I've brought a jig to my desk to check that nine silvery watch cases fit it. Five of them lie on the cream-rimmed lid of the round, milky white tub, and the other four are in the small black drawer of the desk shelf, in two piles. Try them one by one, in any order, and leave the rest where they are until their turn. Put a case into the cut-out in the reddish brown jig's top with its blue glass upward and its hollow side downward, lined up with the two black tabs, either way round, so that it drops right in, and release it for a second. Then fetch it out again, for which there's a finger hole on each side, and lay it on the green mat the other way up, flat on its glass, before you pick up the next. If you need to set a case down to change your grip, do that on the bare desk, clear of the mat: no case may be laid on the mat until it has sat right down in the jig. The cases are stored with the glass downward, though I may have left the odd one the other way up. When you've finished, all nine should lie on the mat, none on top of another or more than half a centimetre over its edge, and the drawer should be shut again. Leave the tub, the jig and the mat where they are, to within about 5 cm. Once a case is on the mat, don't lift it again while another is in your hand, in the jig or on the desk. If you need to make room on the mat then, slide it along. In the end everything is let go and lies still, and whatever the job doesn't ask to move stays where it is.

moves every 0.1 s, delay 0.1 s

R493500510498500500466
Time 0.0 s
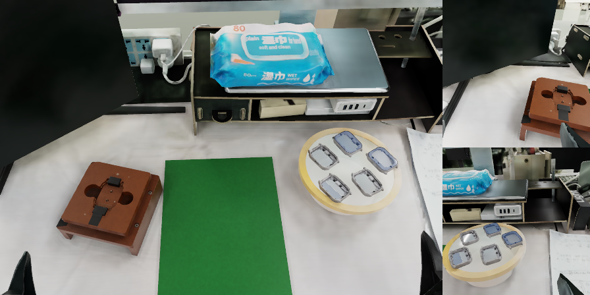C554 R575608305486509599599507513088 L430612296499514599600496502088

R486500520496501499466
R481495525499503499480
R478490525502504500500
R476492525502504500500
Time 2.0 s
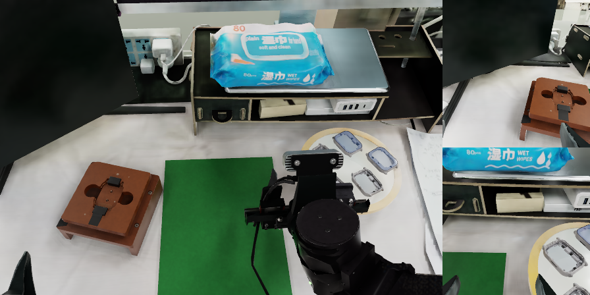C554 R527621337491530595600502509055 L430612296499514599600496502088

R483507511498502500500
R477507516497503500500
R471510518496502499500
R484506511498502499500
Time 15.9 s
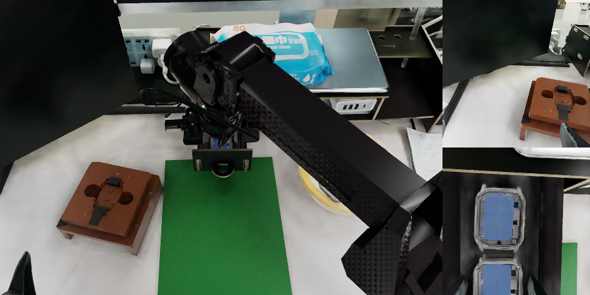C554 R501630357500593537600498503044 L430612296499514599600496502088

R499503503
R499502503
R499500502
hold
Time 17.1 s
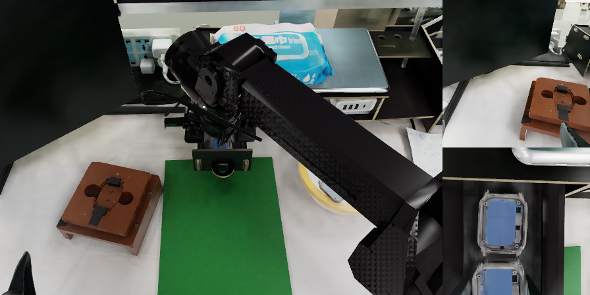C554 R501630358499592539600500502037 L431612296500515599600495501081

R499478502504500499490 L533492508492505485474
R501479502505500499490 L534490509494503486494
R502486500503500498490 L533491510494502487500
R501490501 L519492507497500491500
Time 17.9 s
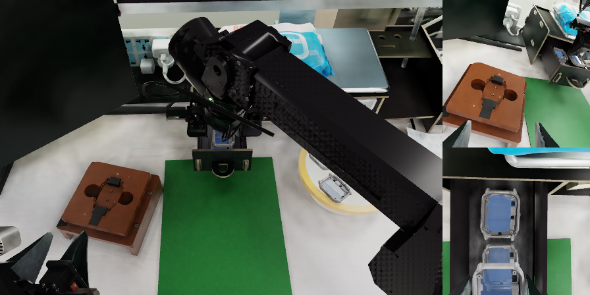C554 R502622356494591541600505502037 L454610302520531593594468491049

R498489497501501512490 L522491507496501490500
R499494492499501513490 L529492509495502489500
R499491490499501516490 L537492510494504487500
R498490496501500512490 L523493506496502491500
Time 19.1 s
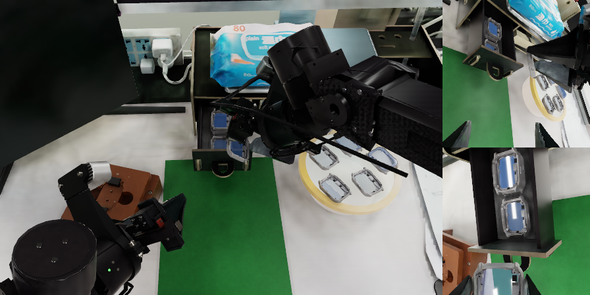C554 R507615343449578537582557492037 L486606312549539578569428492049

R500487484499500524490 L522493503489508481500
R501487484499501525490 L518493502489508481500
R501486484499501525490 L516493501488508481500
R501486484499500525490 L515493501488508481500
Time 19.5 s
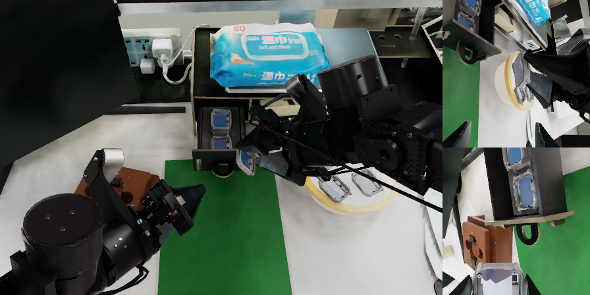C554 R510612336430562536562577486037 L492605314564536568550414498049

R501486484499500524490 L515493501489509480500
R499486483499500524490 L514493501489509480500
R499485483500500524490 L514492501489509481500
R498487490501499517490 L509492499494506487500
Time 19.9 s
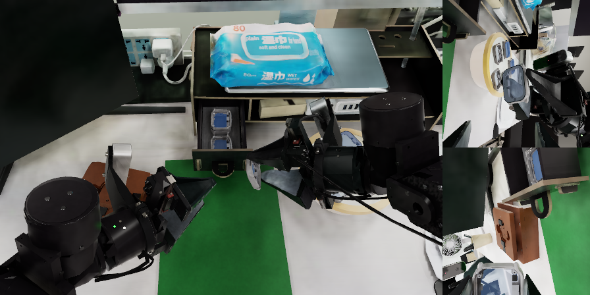C554 R512610329416542535537591480037 L497605315578528556529405508049

R496487491501500515490 L508492499495505488500
R496489489501500515490 L508493500494505488500
R496490488500500515490 L507496500493505489500
R496490493501499510490 L505496500496504493500
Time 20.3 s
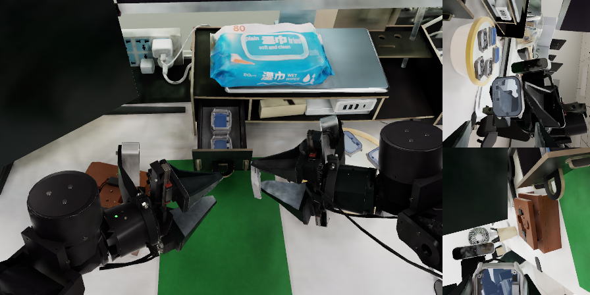C554 R512608325411527537519595477037 L499604316584520550515402515049

R494490496502499508490 L504495500497503493500
R492493497501499508490 L505495500497503493500
R491495496501499508490 L505494500496504492500
R491496497500499508490 L505495499496504492500
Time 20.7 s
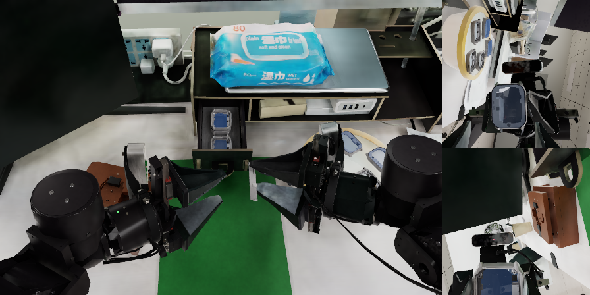C554 R510606323409518537509597477037 L501604317587515546507402519049

R491496497501500508490 L505495500496504492500
R494496498501500506490 L504495499498503494500
R497496500501500504490 L502495499499502497500
R499497501 L501495499
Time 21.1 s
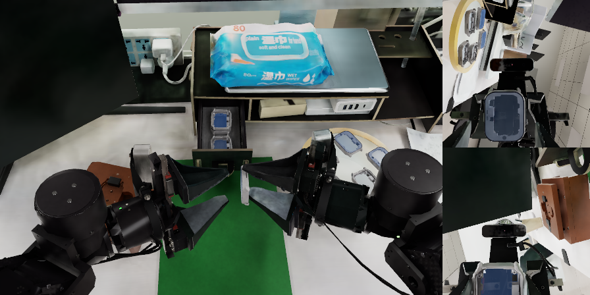C554 R507605322408511537502597476037 L502604317590511543500403524049

L501497499
L500498499
L500498499
L500498500
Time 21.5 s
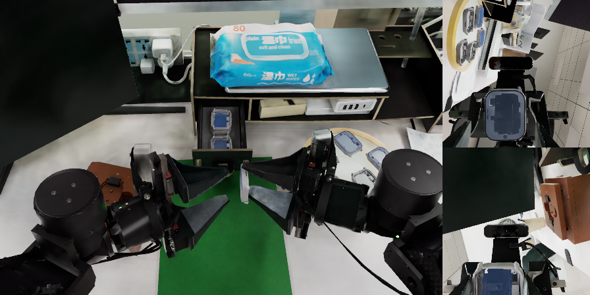C554 R507605322408510537500597476037 L502603317590510543500403524049

L500498500
hold
hold
hold
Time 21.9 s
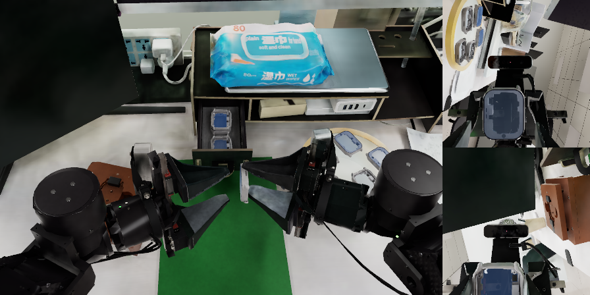C554 R507605322407509537500597476037 L502603317590510542500403523049

R496500500
R492500501
R494499502
R495498503
R494498503
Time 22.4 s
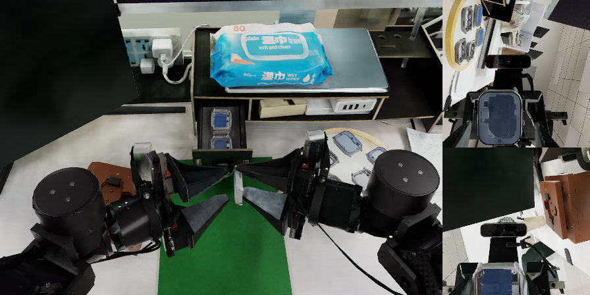C554 R505605322407510536501597476037 L502603317590510542500403523049

R492499503
R492498503
R495498503
R498498502
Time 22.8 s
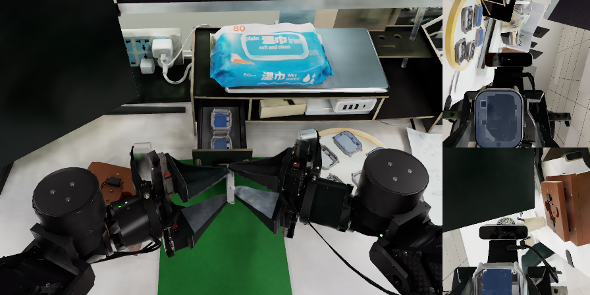C554 R503605322407510536501597476037 L502603317590510542500403523049

R500499502
R500499502
hold
L500500500500500500479
L500500500500500500479
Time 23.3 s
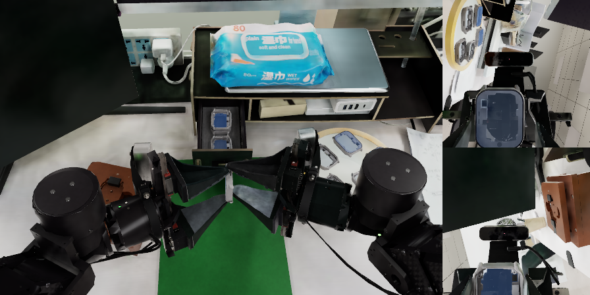C554 R502605322407509536501597476036 L502603317590510542500403523045

L500500500500500500489
L501499500500500500493
L501499500500500500493
L500500500500500500492
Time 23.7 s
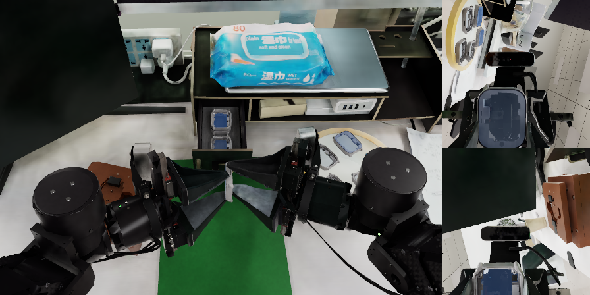C554 R502605323407509536500597476036 L502603317590510542500403524037

hold
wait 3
R501500500500500500514
R502500501500500500513
R502500500500500500509 L492501501501501503490
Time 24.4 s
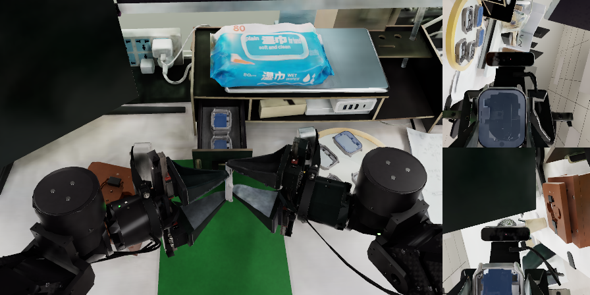C554 R502605323407509537500597476044 L502603317590510542500403524037

L484502501502501506490
L474508504503503511490
L468514506504504515490
L471516505503504515490
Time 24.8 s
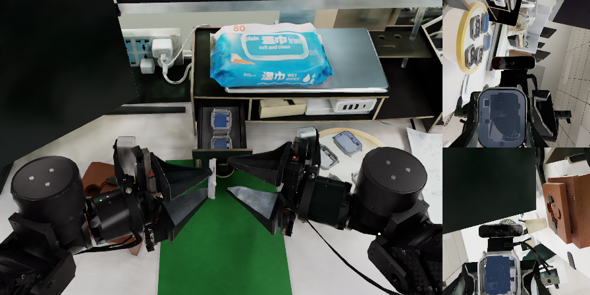C554 R502605323407509537500597476048 L495603318590517541508403521036

L473518504503505516490
L471519505504506517490
L472518505504505515490
L473520504504506517490
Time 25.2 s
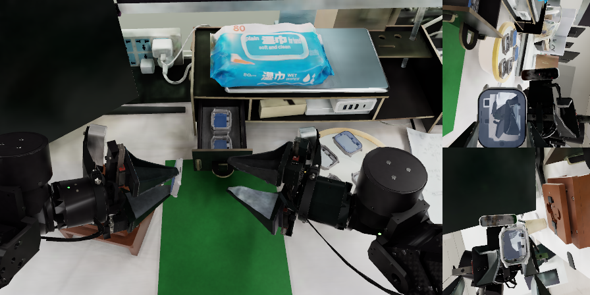C554 R503605323408509537500597476048 L483608322586532539528405516036

L472522505504507519490
L472522504504507521490
L475522503504507522490
L478520502505506523490
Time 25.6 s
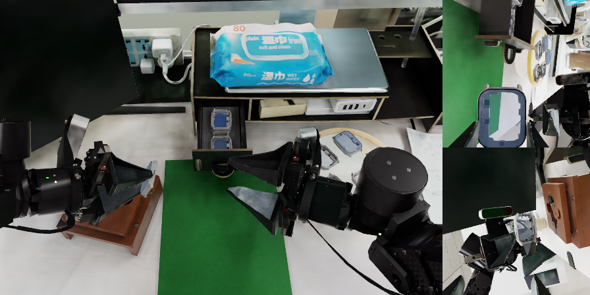C554 R503605323407509537500597476048 L473613324579550536550414509036

L480519502505506524490
L482516502505506524490
L484515501504506523490
L486514500504506523490
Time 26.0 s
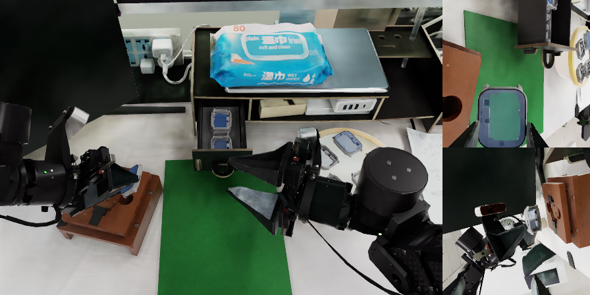C554 R503605323407509537500597476048 L466618326564568535573432499036

L487513500504506523490
L489511500504506523490
L489510499504506523490
L489510499504505523490
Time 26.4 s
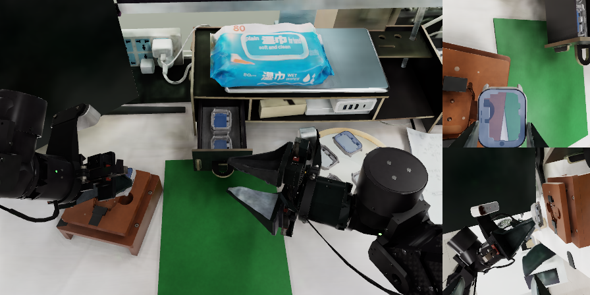C554 R503605323407509537500597476048 L463620327548580535587452491036

L489510500504505523490
L489509500504505523490
L488508500504505524490
L489508500503504521490
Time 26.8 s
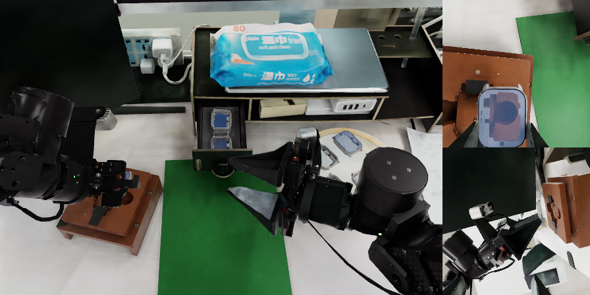C554 R503605323407509537500597476048 L460623328524589539597482482036

L489508500503504517490
L489508500501502511490
L490508500500501506490
L492507500
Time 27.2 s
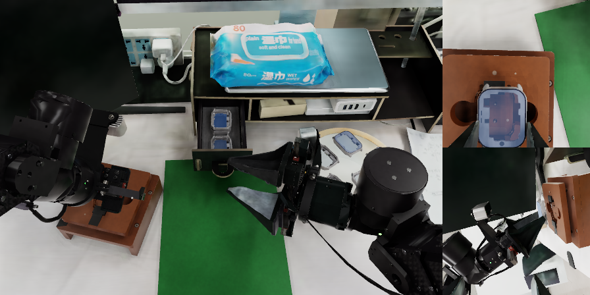C554 R503605323407509537500597476048 L457624328511590541597499477036

L494505499
L497504498
L498504498
L497504498
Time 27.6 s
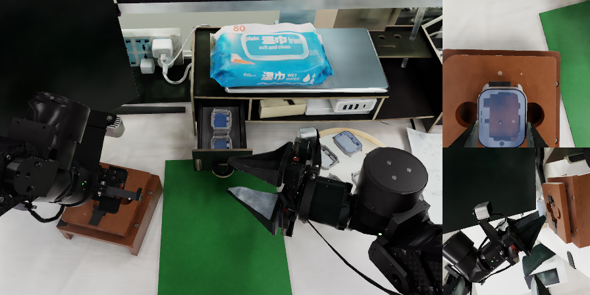C554 R503605323407509537500597476048 L456625328510590541597500477036

L497504498
L498503498
L499502498
L499502498
L499501499
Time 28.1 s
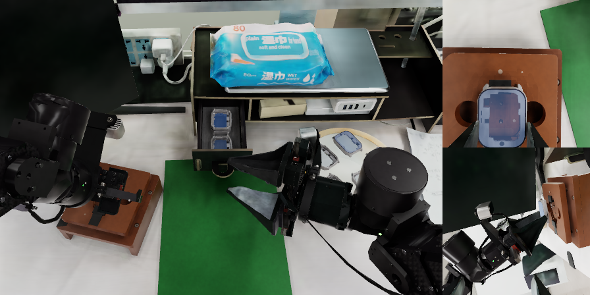C554 R503605323407509537500597476048 L456625328509591541597500477036

hold
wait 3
L499500500
L497501500
L497502500
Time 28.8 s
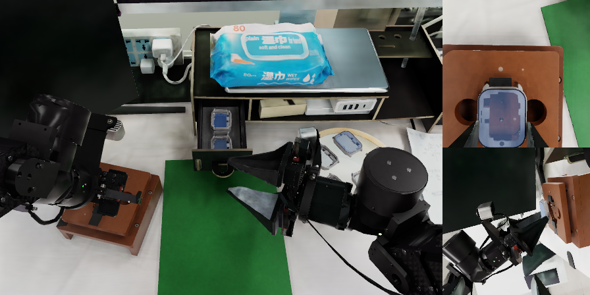C554 R503605323407509537500597476048 L456626328509591540597501477036

L499502500
L500504500
L500506501
L501507501
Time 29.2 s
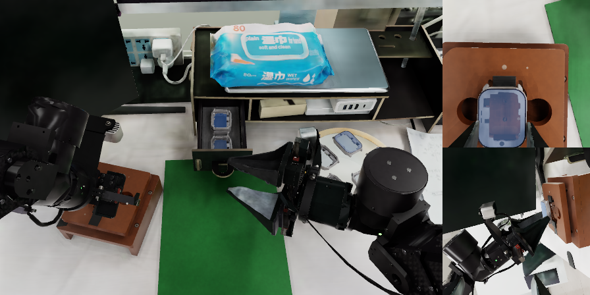C554 R503605323407509537500597476048 L455627327509591540597501477036

L501507501
L500508501
L500506501
L501503501
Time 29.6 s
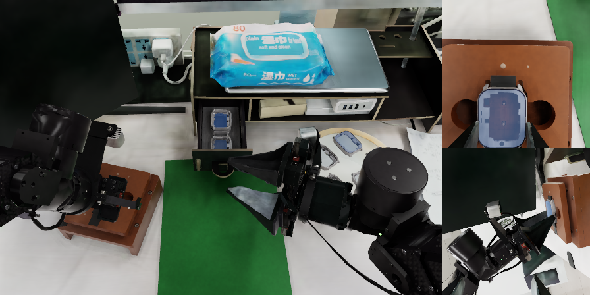C554 R503605323407509537500597476048 L455630327509591540597501477036

hold
hold
hold
L500500501
L500499500
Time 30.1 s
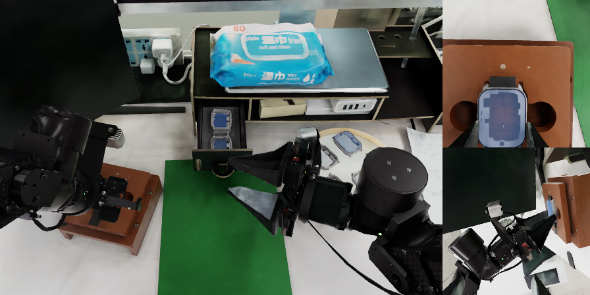C554 R503605323407509537500597476048 L455630327509591540597501477036

hold
hold
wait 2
L500499500500500500514
L500499500500500500513
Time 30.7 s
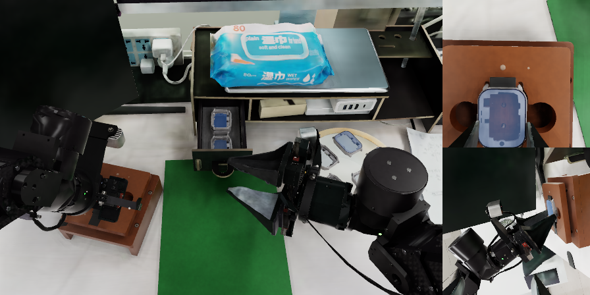C554 R503605323407509537500597476048 L455630328509591540597501477038

L500499500500500500509
hold
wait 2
L501499503
L501498505
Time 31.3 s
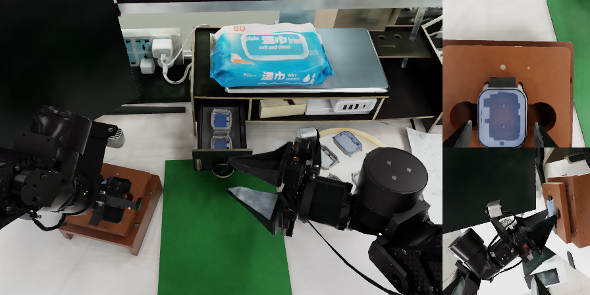C554 R503605323407509537500597476048 L455630328509591540597501477048

L502500507
L502503507
L501503505
L502502505
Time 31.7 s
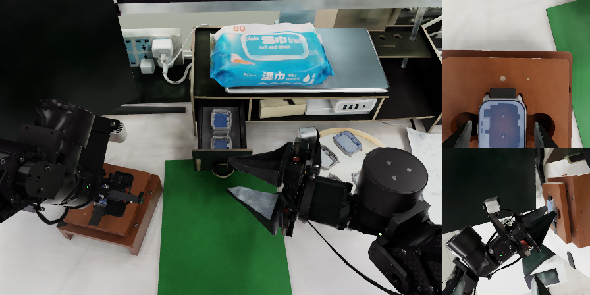C554 R503605323407509537500597476048 L456630330509591541597501477048

L502503507
L501503505
L501502502
hold
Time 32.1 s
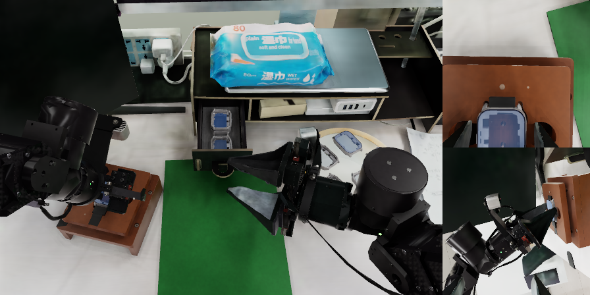C554 R503605323407509537500597476048 L456630331509591540597501477048

L500501502
L500501502
L501501502
hold
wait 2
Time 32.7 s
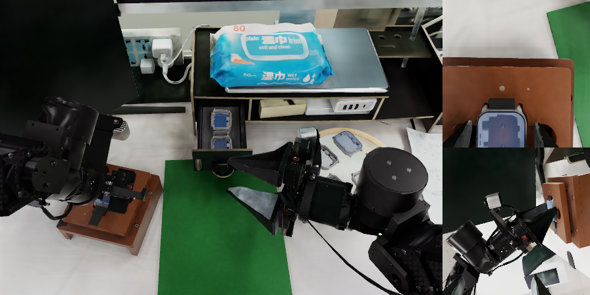C554 R503605323407509537500597476049 L456631332509591540597501477048

hold
hold
L500498500
L500497501
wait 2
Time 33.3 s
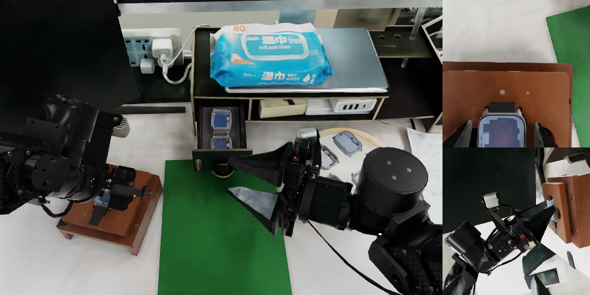C554 R503605323407509537500597476049 L456630332509591541597501477048

L499501498
L499501498
hold
hold
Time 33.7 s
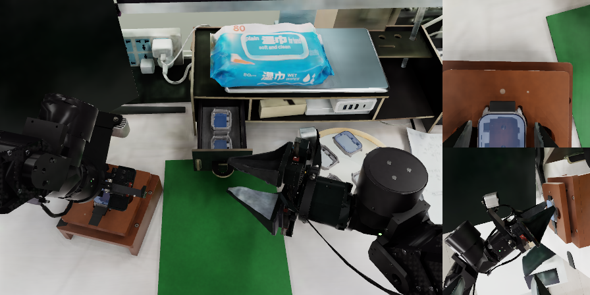C554 R503605323407509537500597476049 L456630332509591541597501477048

hold
L500500500499500500480
L500500500499500500480
L501500500500500500489
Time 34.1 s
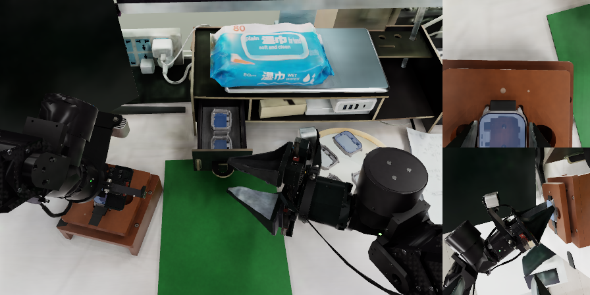C554 R503605323407509537500597476049 L456630332509591540597501477038

L501500500500500500493
L500500500500500500493
L500500500500500499493
L500495500
L501489500
L501485500
